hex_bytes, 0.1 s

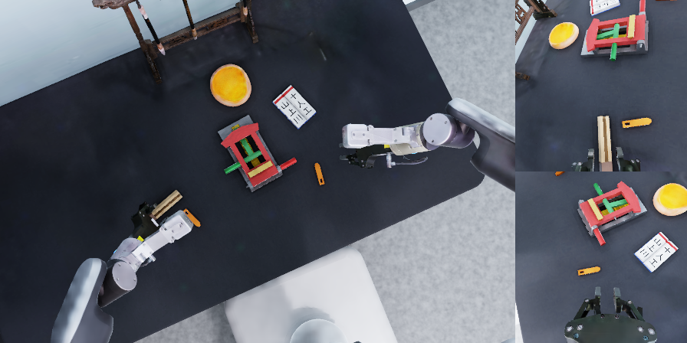R 199 1172 185, -62 79 -1, -2 0 100, 20. L -225 1221 44, 19 82 54, 62 32 -72, 35. Camera 1274, 0 99 12, 100 0 0

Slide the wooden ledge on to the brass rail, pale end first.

800800800800800800B007FE8058408008008007CE
